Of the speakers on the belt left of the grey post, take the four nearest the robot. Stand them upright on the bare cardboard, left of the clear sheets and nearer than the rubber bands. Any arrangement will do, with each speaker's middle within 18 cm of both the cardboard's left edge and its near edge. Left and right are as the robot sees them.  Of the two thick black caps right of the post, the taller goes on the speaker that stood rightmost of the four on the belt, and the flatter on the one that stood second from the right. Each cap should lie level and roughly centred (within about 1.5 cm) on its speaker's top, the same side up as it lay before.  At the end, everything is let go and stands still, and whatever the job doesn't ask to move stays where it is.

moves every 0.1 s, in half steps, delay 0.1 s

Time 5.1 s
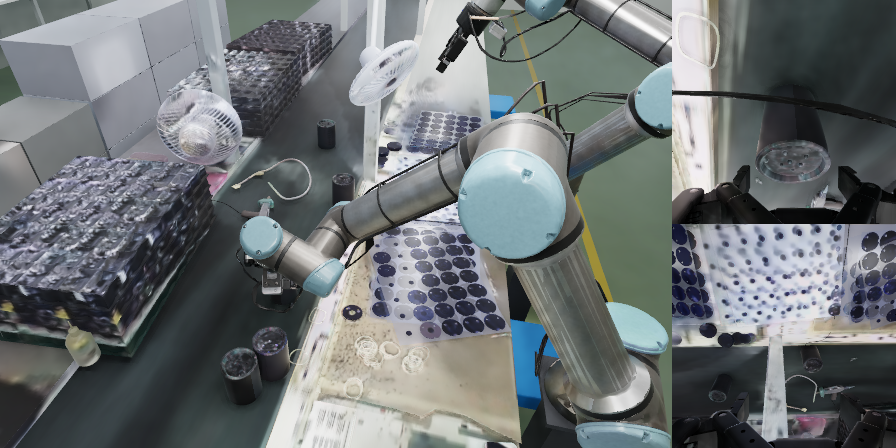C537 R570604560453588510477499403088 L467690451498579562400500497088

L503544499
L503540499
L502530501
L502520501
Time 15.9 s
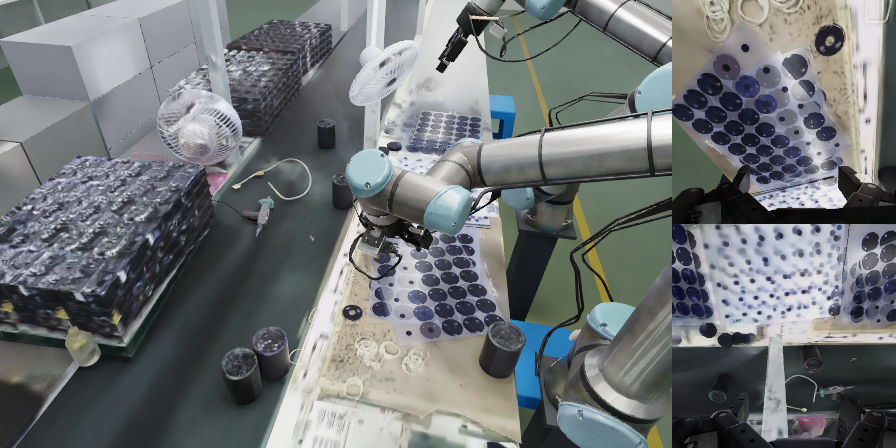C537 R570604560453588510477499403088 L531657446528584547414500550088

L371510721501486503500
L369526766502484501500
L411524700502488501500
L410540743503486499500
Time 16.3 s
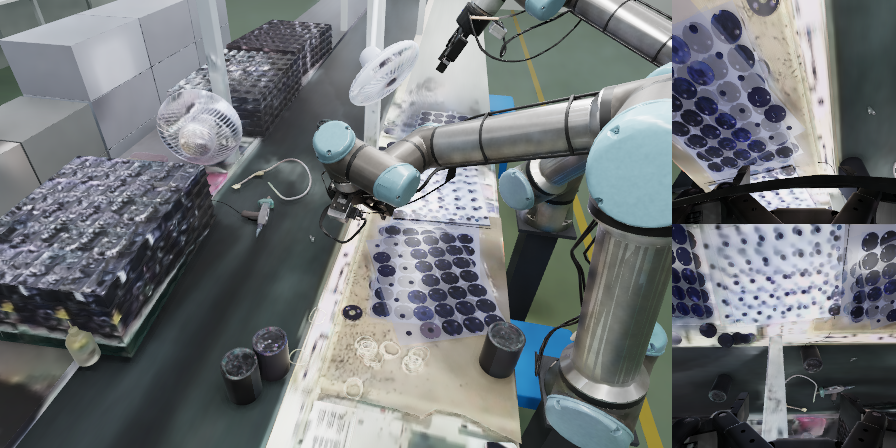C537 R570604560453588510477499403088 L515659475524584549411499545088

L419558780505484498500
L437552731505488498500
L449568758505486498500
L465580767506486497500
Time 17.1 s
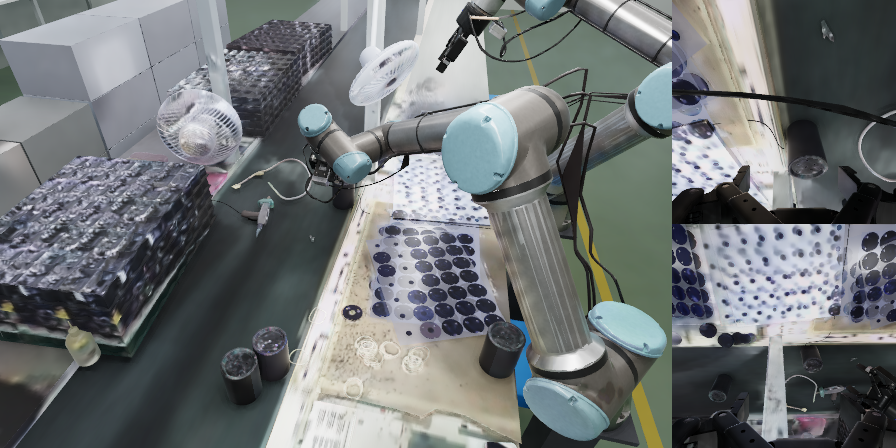C537 R570604560453588510477499403088 L504673529520581555406499535088

L517578679507490495500
L518562636506492497500
L515544588504496497500
L508526551
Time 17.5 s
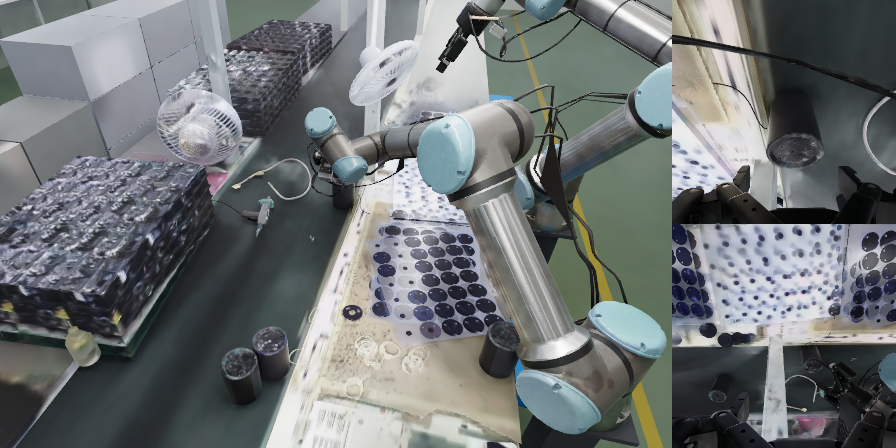C537 R570604560453588510477499403088 L506681549519579558405500531088

L504516525
L502508513
L502506505
L501504503
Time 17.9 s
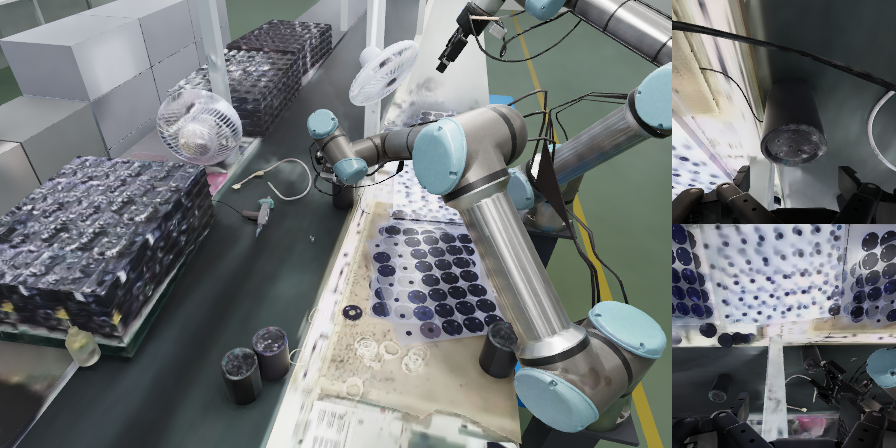C537 R570604560453588510477499403088 L507683552519579559405500531088

hold
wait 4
L500512500
L500524500
L500536500
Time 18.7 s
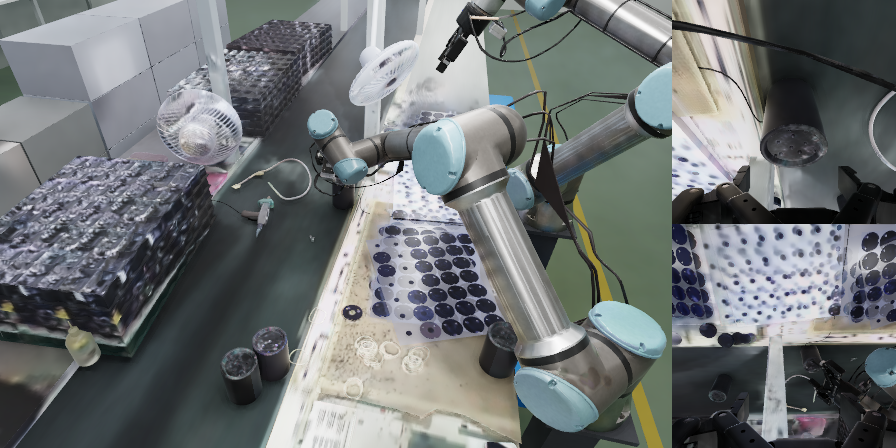C537 R570604560453588510477499403088 L507684553519579559405500531088

L502544501
L502548501
L502550501
L502550501
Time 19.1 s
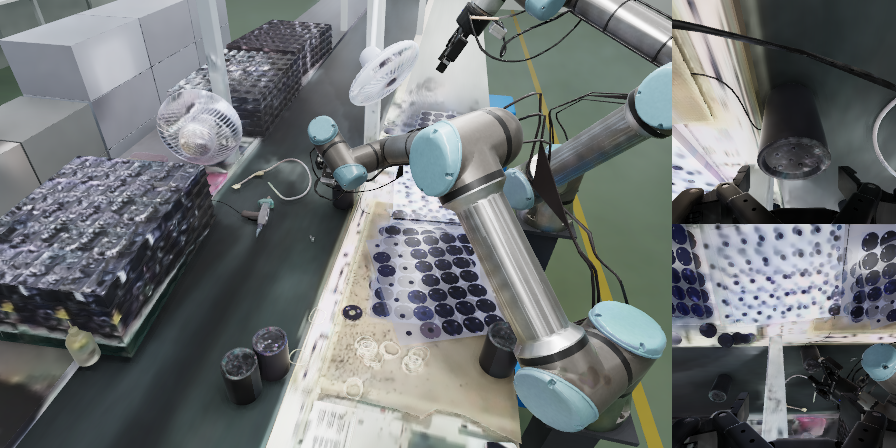C537 R570604560453588510477499403088 L507689553519579559405500531088

L502550501
L503544499
L503540499
L503530499
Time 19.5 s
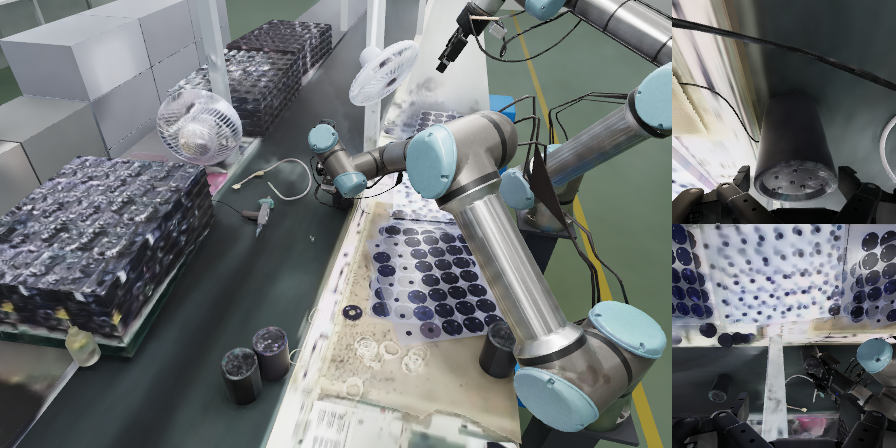C537 R570604560453588510477499403088 L507695553519579559405500531088

L503522499
L501514498500500500472
L500508500500500500472
L500506500500500500472
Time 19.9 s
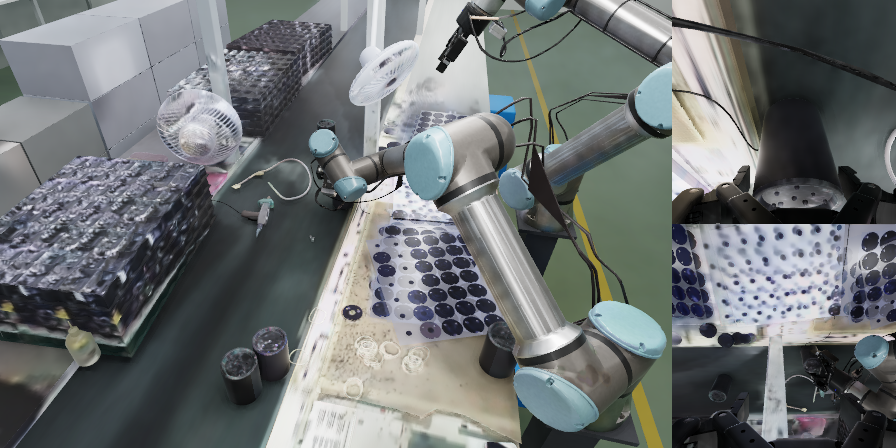C537 R570604560453588510477499403088 L507697553519579559405500531082

hold
L500490500500500500483
L501478498500500500486
L501466498500500500486
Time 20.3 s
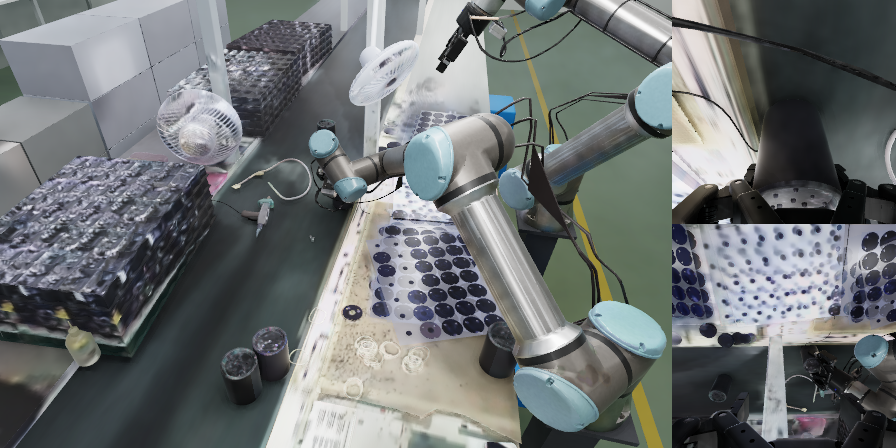C537 R570604560453588510477499403088 L507697553519579558405500531073

L501454498500500500486
L500444500
L499442502
L499440502
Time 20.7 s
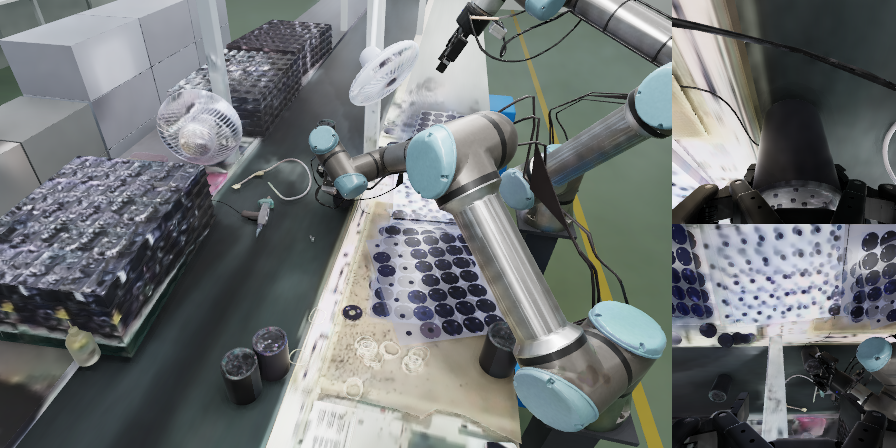C537 R570604560453588510477499403088 L507693552519579558405500531073

L499438502
L499446502
L499458502
L499470502
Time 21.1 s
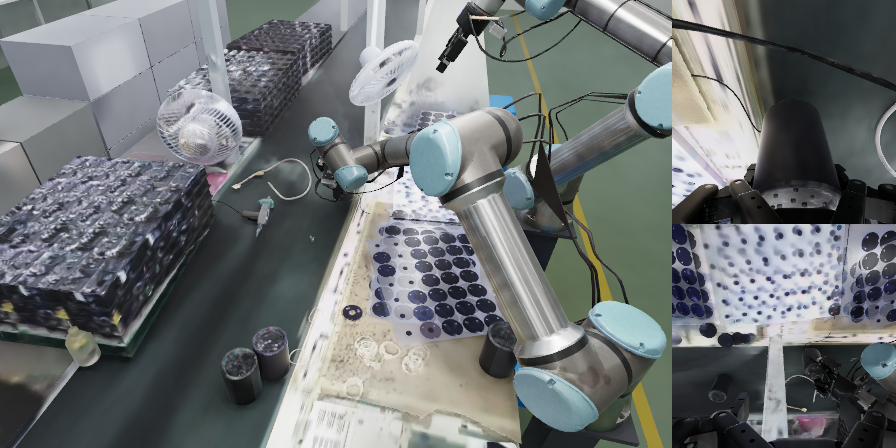C537 R570604560453588510477499403088 L507687553519579558405500531073

L499480502
L499484502
L499488502
L499492502
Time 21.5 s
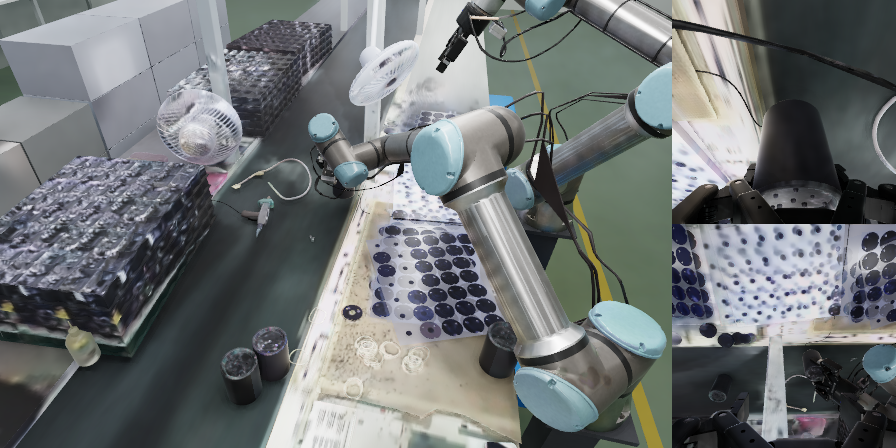C537 R570604560453588510477499403088 L507685553519579558405500531073

L499496502
hold
hold
hold
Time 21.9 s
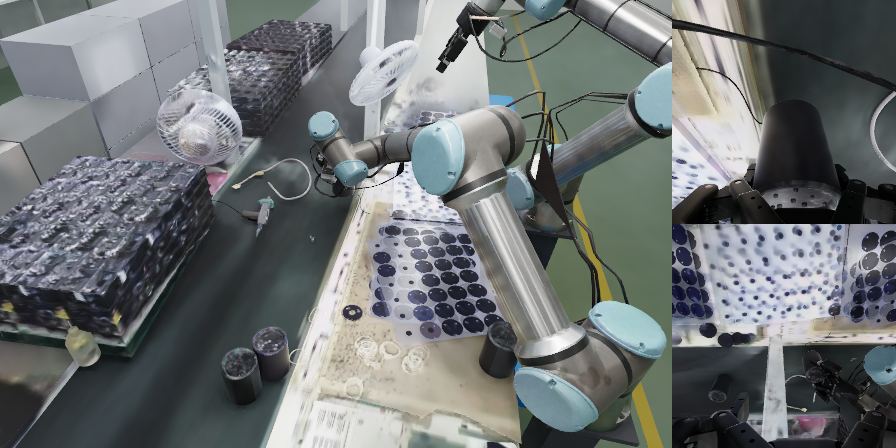C537 R570604560453588510477499403088 L507684553519579559405500531073

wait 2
L499502490
L491498467497502501490
L483494428494506503490
L471484380493510505490
L465476329489514508490
L464472278489518508490
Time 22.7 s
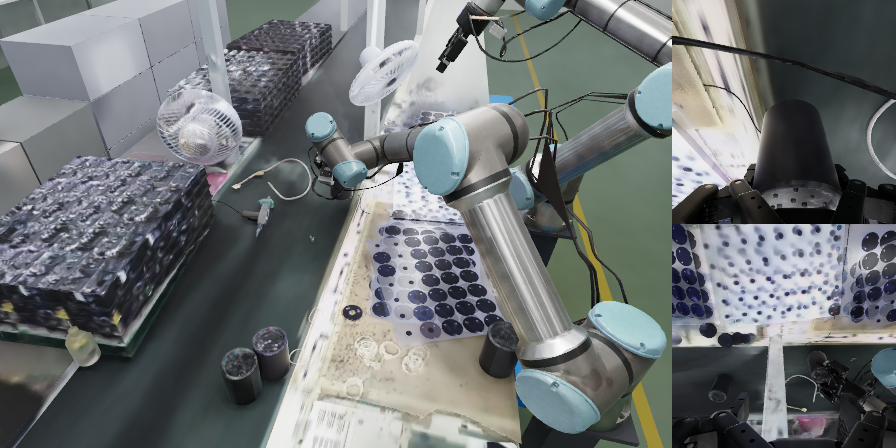C537 R570604560453588510477499403088 L505683543519580556406499534073

L472468230486522508490
L483476280490518506490
L499476252490520506490
L519478224489522503490
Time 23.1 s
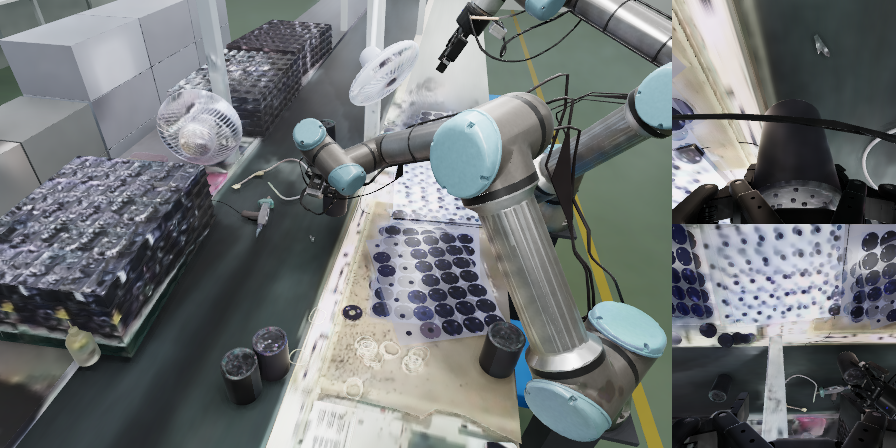C537 R570604560453588510477499403088 L501680515521584550409498541073

L520482275492518502490
L543482240493522501490
L570486216494526499490
L563490269497522498490
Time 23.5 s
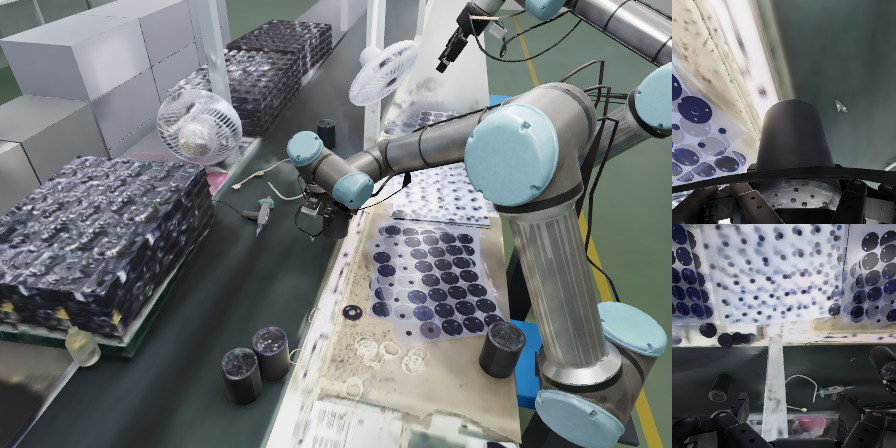C537 R570604560453588510477499403088 L504678485524586545413499549073

L590494241497524496490
L573496312499518497490
L603500283500520496490
L634504261501524494490
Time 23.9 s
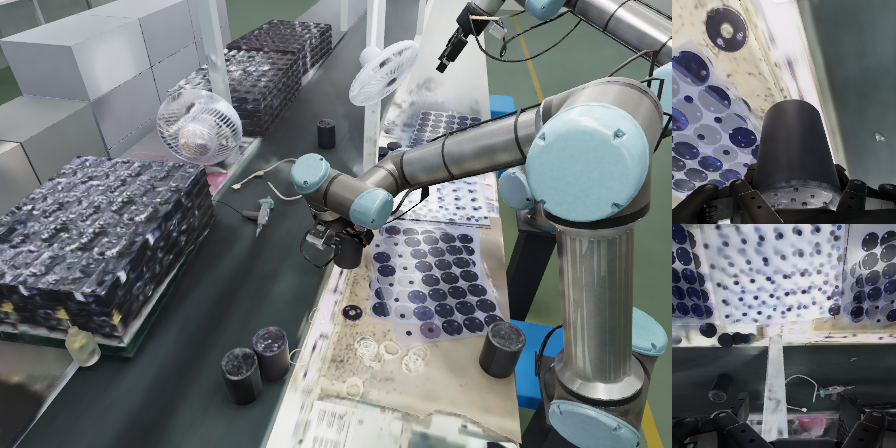C537 R570604560453588510477499403088 L513677457529586542418500557073

L614506305501520494490
L642510291504522493490
L663516291507522492490
L635514337507518492490
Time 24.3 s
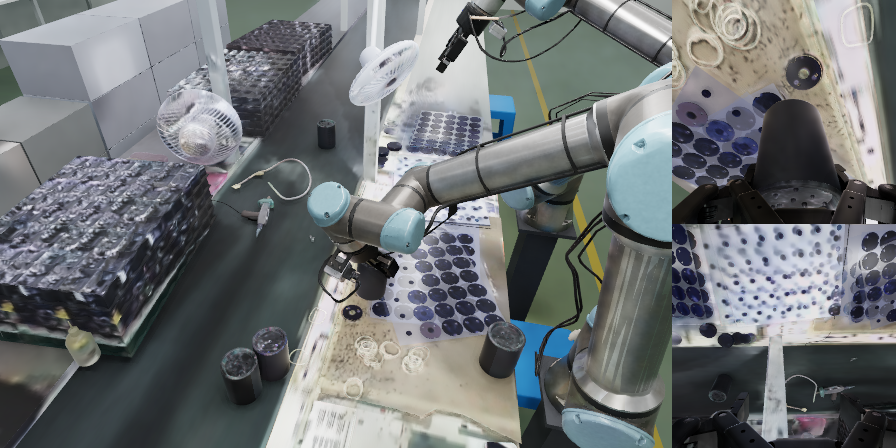C537 R570604560453588510477499403088 L529678431535585539423502564073

L652518335509518491490
L659520346511518492490
L667524353512518491490
L663524369511516492490
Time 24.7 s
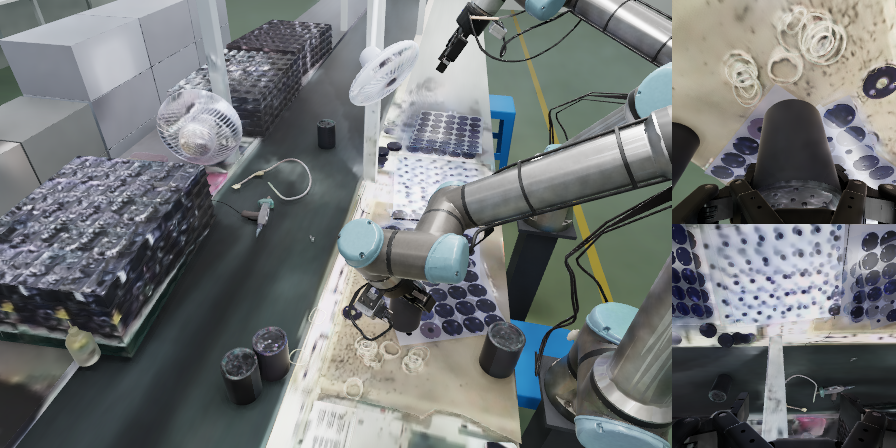C537 R570604560453588510477499403088 L550680409542582540429502571073

L644524395511514492490
L609518424509510496490
L573512451506506497490
L542508473
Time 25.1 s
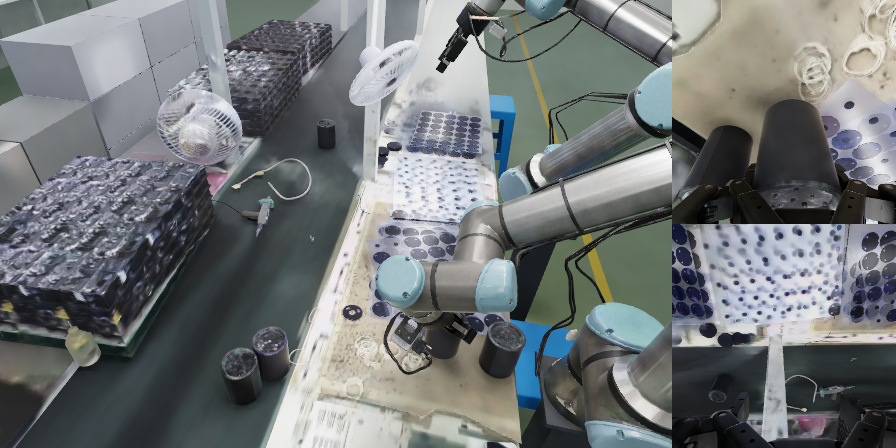C537 R570604560453588510477499403088 L563682399545579541433500574073

L524504486
L513502493
L506502497
L504502497
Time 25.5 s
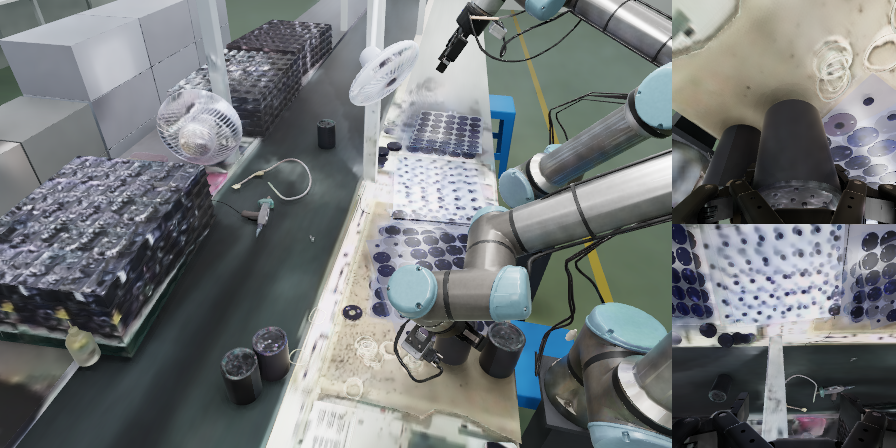C537 R570604560453588510477499403088 L565682397546579541433500574073

hold
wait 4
L499512502
L499524502
L499534502
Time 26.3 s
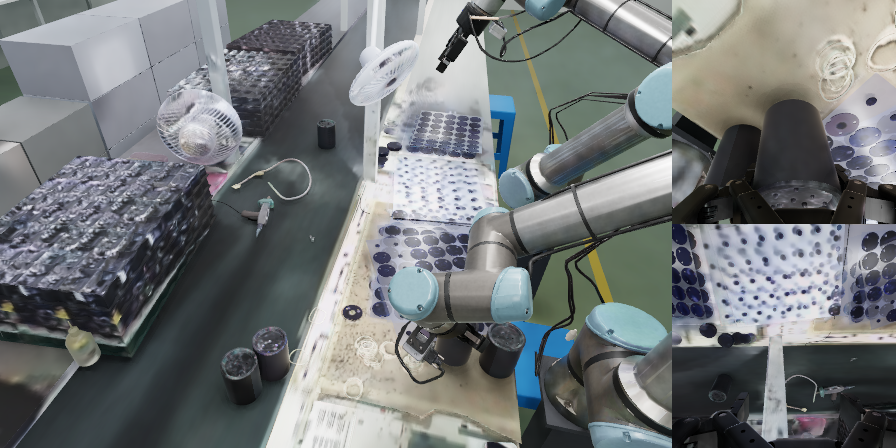C537 R570604560453588510477499403088 L566684397546579541433500574073

L499530502
L500528500
L500524500
L500518500500500500515
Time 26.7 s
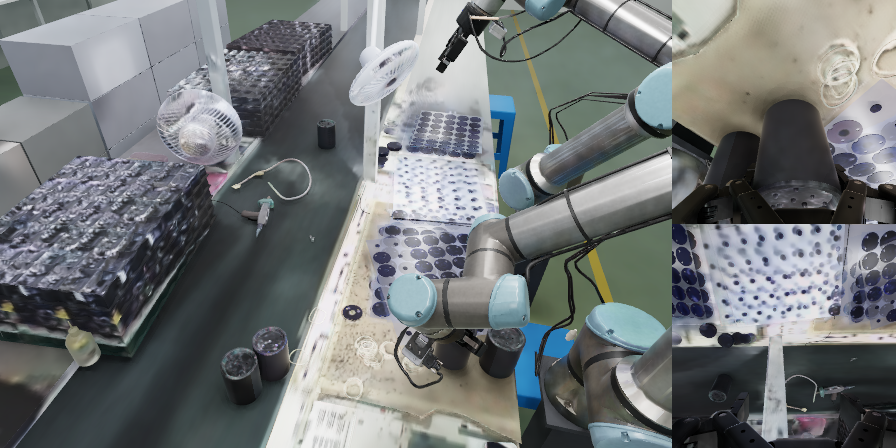C537 R570604560453588510477499403088 L566687397546579541433500574073

L500514500500500500515
L500508500500500500515
L500504500500500500515
L500490500500500500512
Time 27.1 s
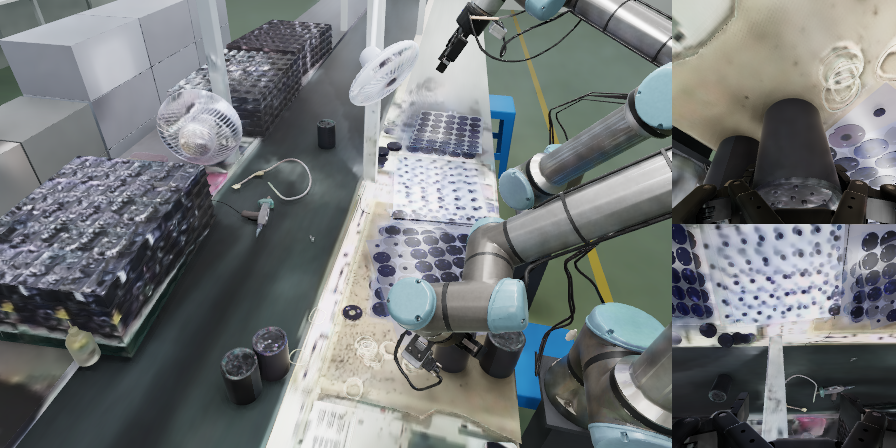C537 R570604560453588510477499403088 L566688397546579541433500574088

L500478500
L500466500
L497456501
L497452501
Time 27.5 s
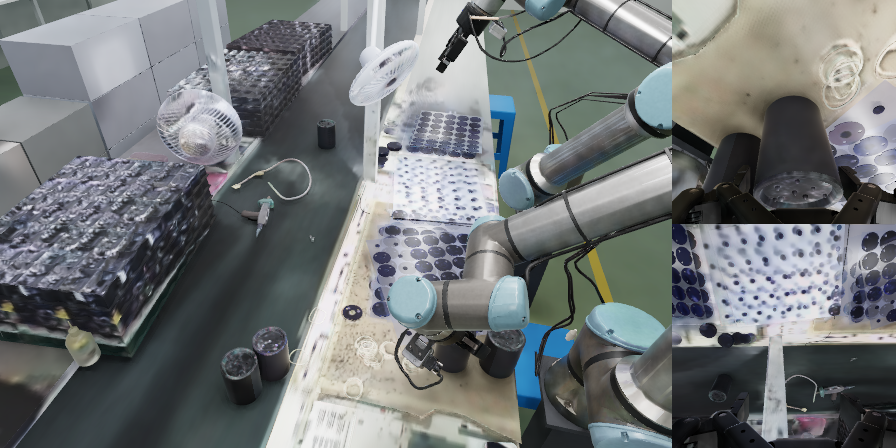C537 R570604560453588510477499403088 L566686397546579541433500574088

L497450501
L499448502
L499448502
L499458502
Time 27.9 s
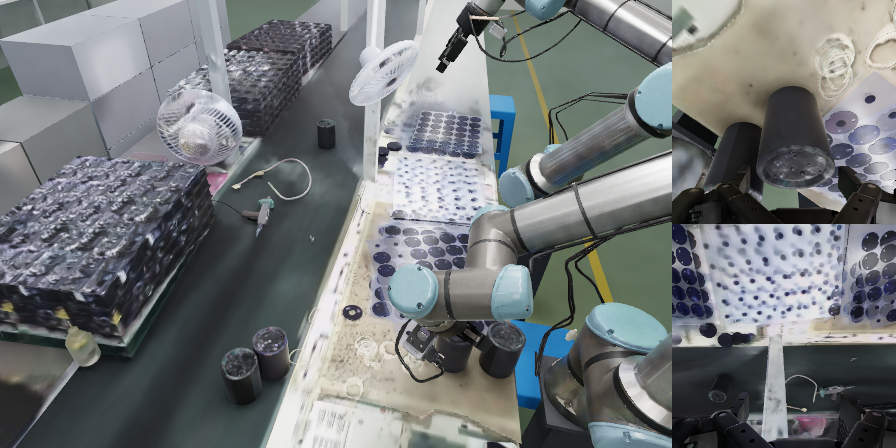C537 R570604560453588510477499403088 L566680397546579541433500574088

L500470500
L500482500
L500490500
L497494501
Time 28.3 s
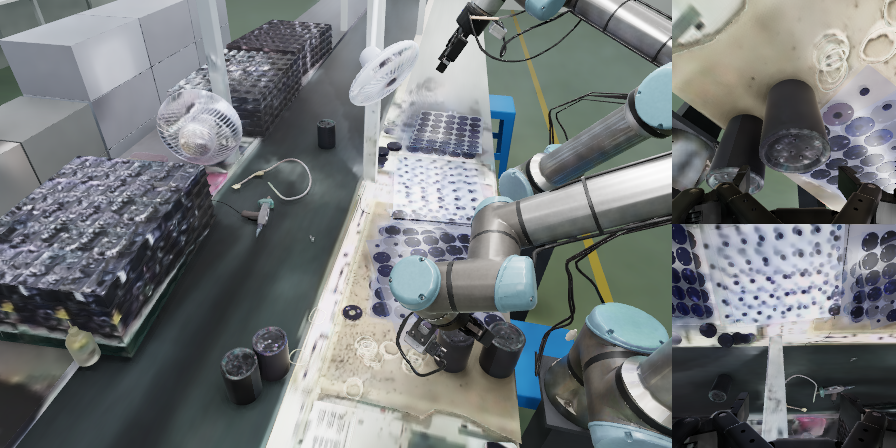C537 R570604560453588510477499403088 L566677397546579541433500574088

L497496501
hold
hold
hold
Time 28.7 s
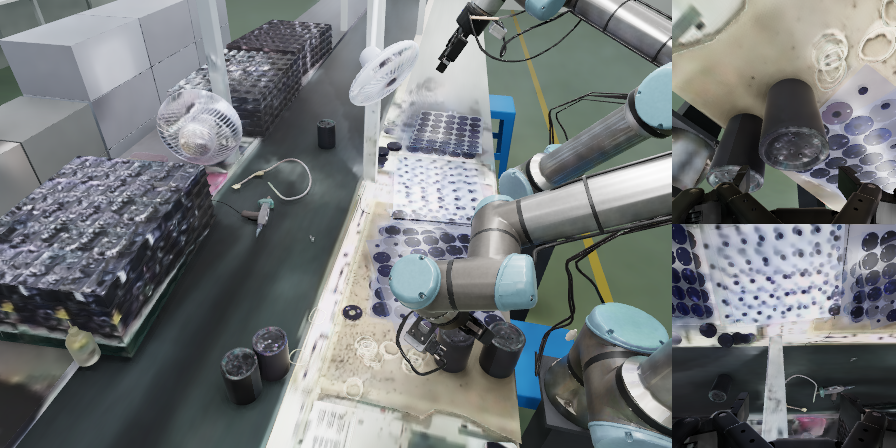C537 R570604560453588510477499403088 L566676397546579541433500574088

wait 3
L490498501
L462490506500494500500
L418480511500488500500
L364468518500482500500
L308462519500474500500
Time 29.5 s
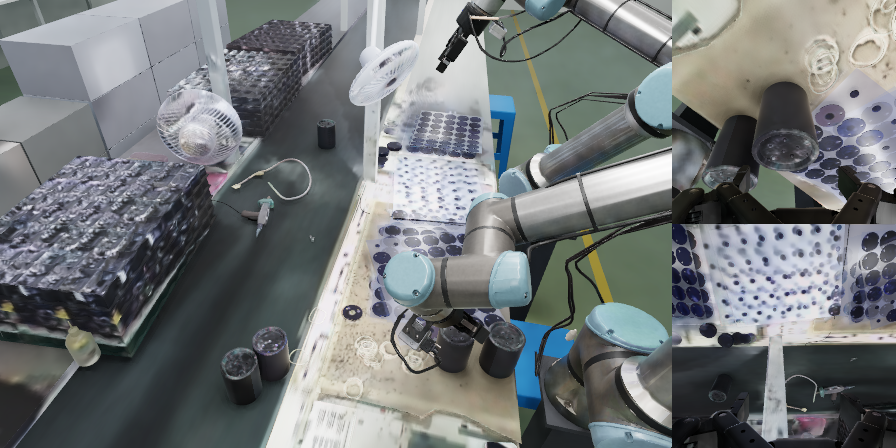C537 R570604560453588510477499403088 L557674399544579543430500572088

L257462517500468500500
L299472511500474500500
L270480502500470500500
L244492490500466500500
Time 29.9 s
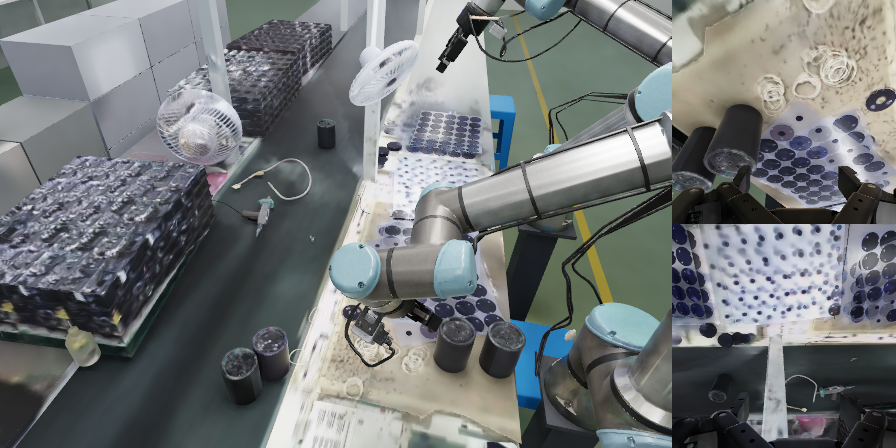C537 R570604560453588510477499403088 L530670400538579548422500563088

L293498489500472500500
L264510476501468498500
L247526461501466498500
L298524465501472498500
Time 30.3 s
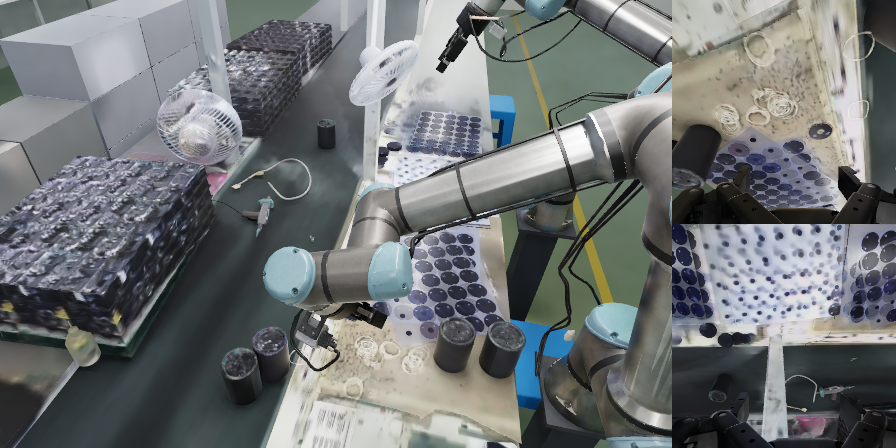C537 R570604560453588510477499403088 L502670398532579552415500552088

L282538451501470498500
L282550440501470498500
L279562429500468500500
L290568424500468500500
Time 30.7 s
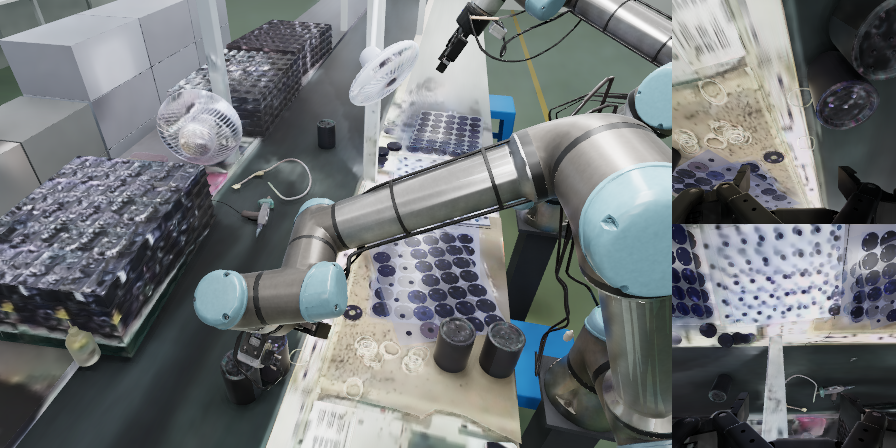C537 R570604560453588510477499403088 L479674393526579556410500543088

L322566428500472500500
L368554442501478498500
L414538461501486498500
L451524477501492498500
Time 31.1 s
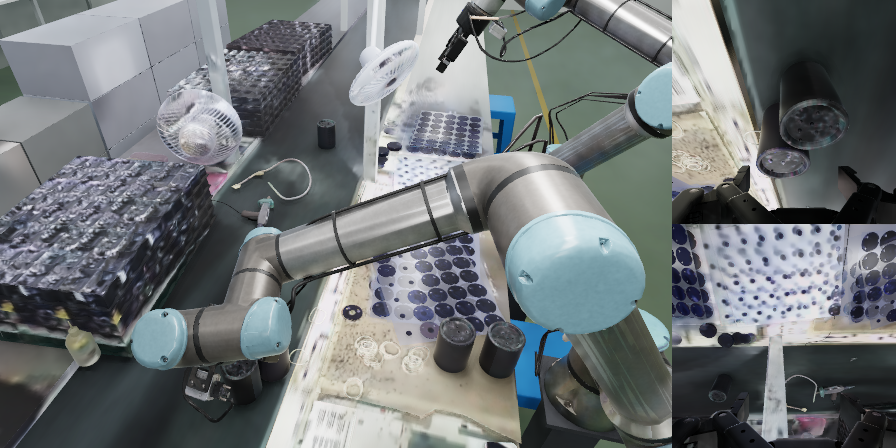C537 R570604560453588510477499403088 L459681385520579558405500533088

L477514487
L490510494
L496506495
L499504497
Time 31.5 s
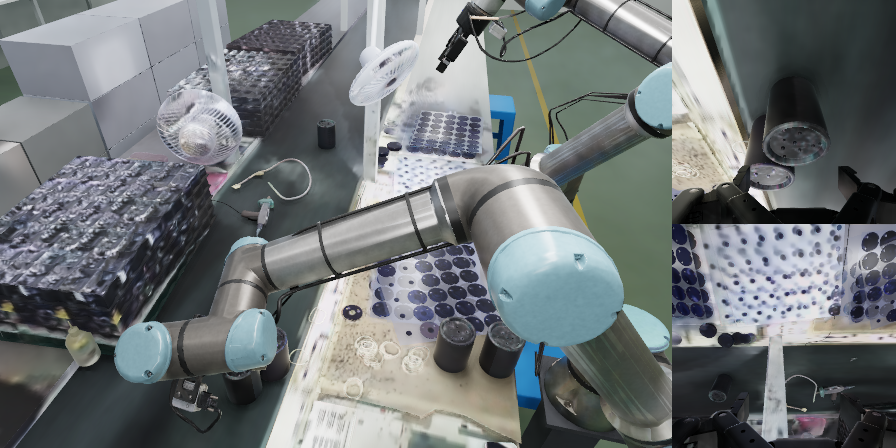C537 R570604560453588510477499403088 L456683384519579559405500531088

hold
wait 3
L502512501
L500524500
L498534499
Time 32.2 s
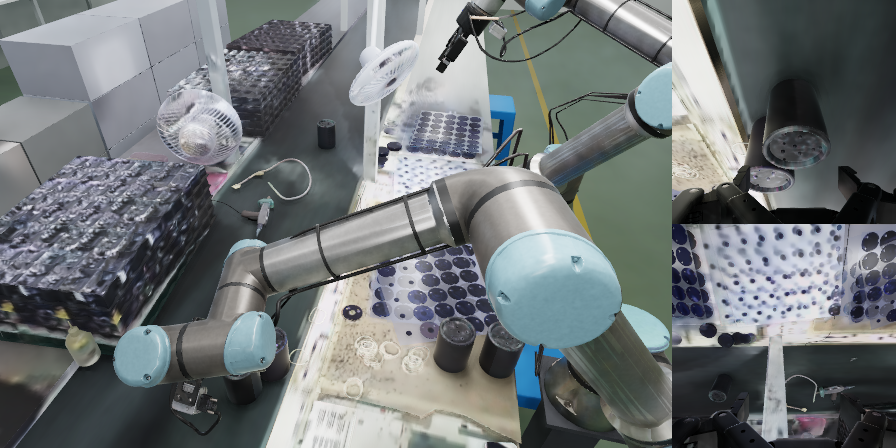C537 R570604560453588510477499403088 L456684383519579559405501531088

L498544499
L497548498
L497550498
L497550498
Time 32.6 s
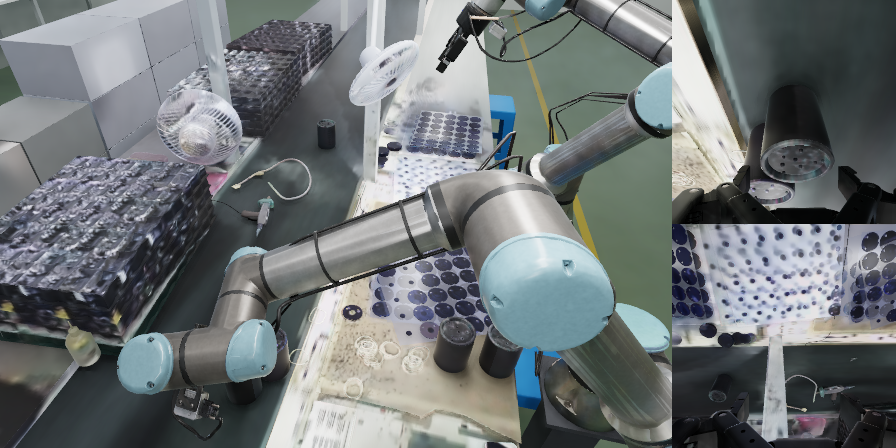C537 R570604560453588510477499403088 L455689383519579559405500531088

L497540498
L498534499
L498530499
L498524499
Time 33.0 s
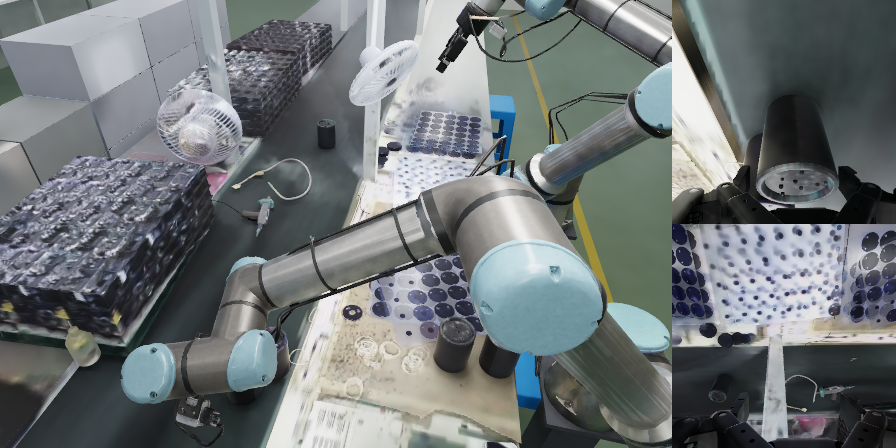C537 R570604560453588510477499403088 L455693383519579559405500531088

L498518499
L500512500500500500472
L500508500500500500472
L500504500500500500472
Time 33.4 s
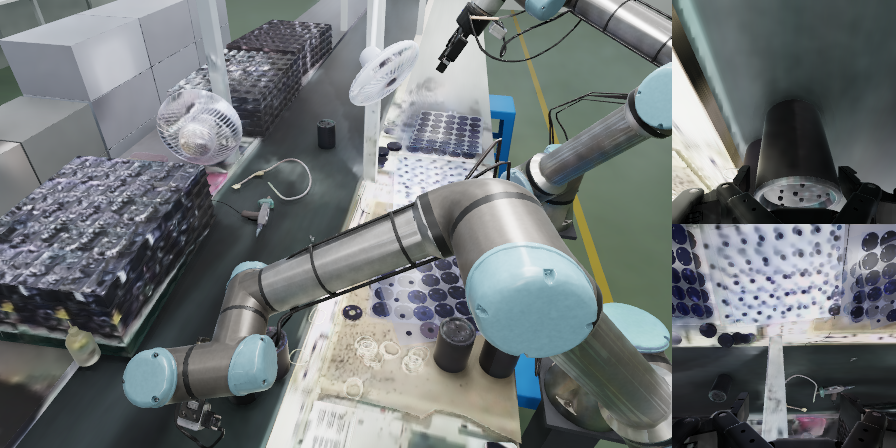C537 R570604560453588510477499403088 L455695383519579559405501531082

hold
L499492497499500502483
L497482496500500500487
L497472489500500500487
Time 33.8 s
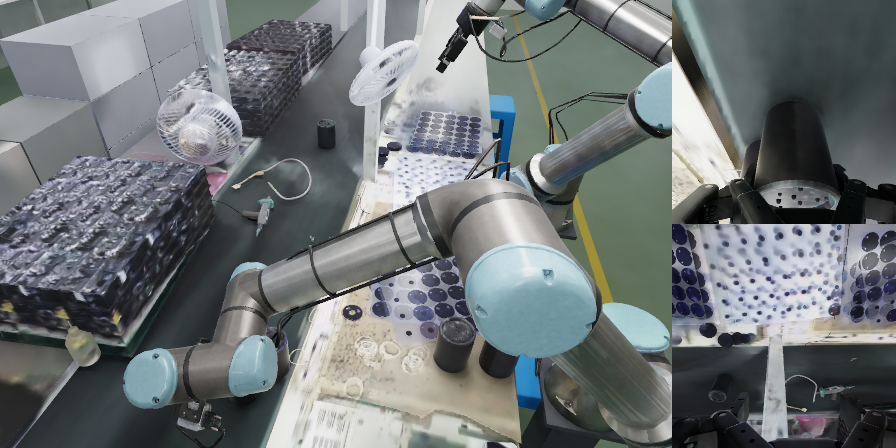C537 R570604560453588510477499403088 L455696383519579559405500531073

L495462484500500500487
L491452479
L489450478
L489448475
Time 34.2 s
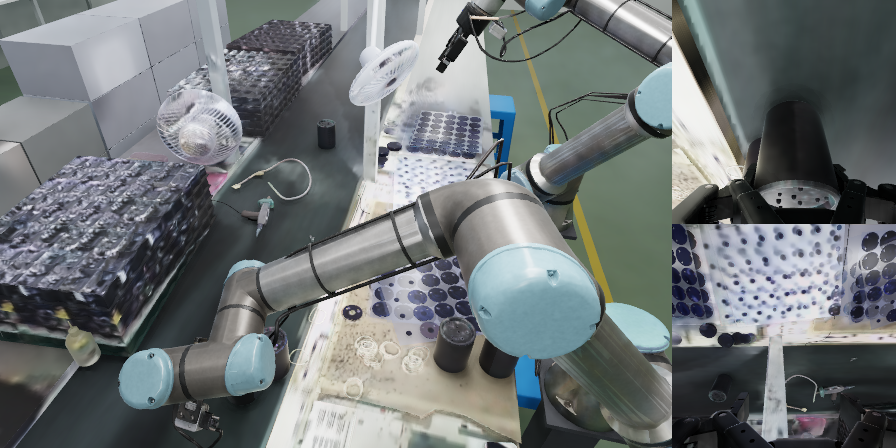C537 R570604560453588510477499403088 L455692381520578559405501531073

L489448475
L488448473
L489454478
L493466484
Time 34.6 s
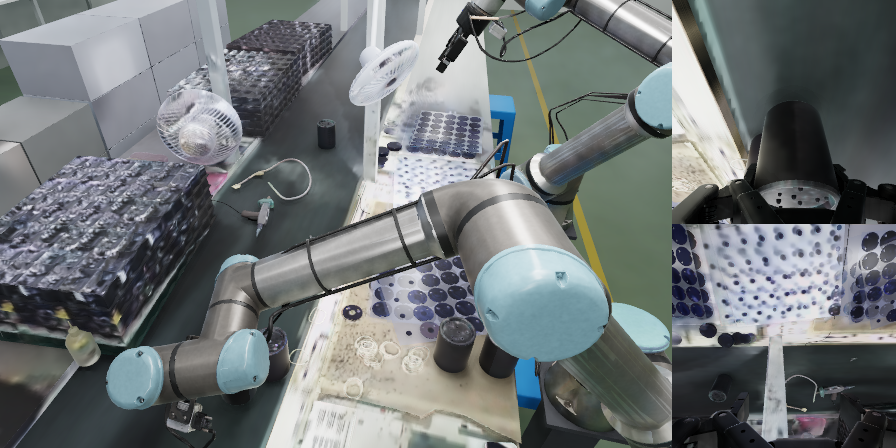C537 R570604560453588510477499403088 L453687378520578559405501531073

L494474490
L497482494
L497486496
L498488499
